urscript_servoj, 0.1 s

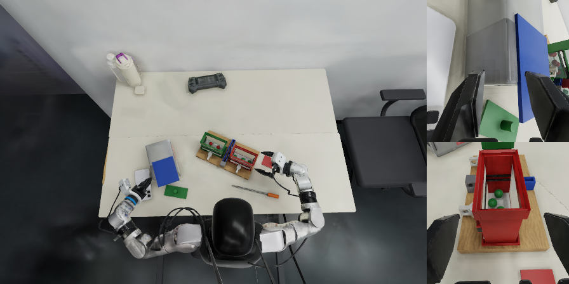R joints -33 -65 20 9 52 10 59, 308 -142 124, 35 84 -42, 92 -40 -2, 75. L joints 14 60 48 20 -79 69 -32, 215 355 89, 78 -34 -52, 21 -64 74, 33. Camera 36 51 1104, 34 2 -94, 3 -100 -1
servoj([-0.5689, -1.1427, 0.3573, 0.1617, 0.9049, 0.1774, 1.0285]) # right
rq_move(15) # right
servoj([0.2426, 1.0550, 0.8377, 0.3452, -1.3838, 1.2061, -0.5566]) # left
rq_move(148) # left

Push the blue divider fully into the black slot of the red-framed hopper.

servoj([-0.5688, -1.1421, 0.3577, 0.1643, 0.9049, 0.1766, 1.0302]) # right
rq_move(12) # right
servoj([0.3163, 0.8876, 0.8967, 0.2994, -1.3999, 1.1367, -0.6632]) # left
rq_move(152) # left
